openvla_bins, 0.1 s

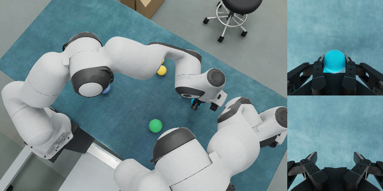R 446 159 1136, 0 27 96, -54 81 -23, 85. L 252 27 1231, -1 28 96, -53 82 -24, 41. Camera 1264, 0 -27 -96

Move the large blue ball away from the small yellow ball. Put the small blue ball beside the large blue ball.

128 128 128 128 128 128 254 128 129 130 128 128 128 60
